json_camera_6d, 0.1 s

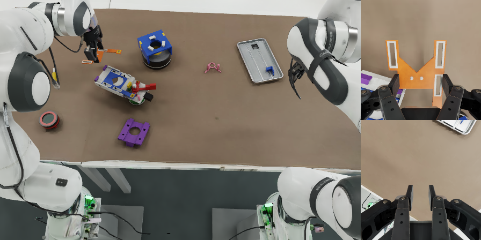R 394 -146 954, -2 44 90, 79 -54 29, 28. L -340 -273 1167, 2 45 89, 12 -89 45, 70. Camera 1031, 2 -44 -90
{"right": {"position": [0.394, -0.146, 0.954], "rotation": [-0.612, -0.714, 0.340, 0.791, -0.541, 0.287], "gripper": 0.028}, "left": {"position": [-0.340, -0.273, 1.167], "rotation": [-0.993, -0.095, 0.068, 0.115, -0.888, 0.446], "gripper": 0.070}}

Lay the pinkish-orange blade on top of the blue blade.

{"right": {"position": [0.394, -0.146, 0.954], "rotation": [-0.612, -0.714, 0.340, 0.791, -0.541, 0.287], "gripper": 0.029}, "left": {"position": [-0.315, -0.248, 1.125], "rotation": [-0.973, -0.213, 0.093, 0.232, -0.869, 0.436], "gripper": 0.030}}
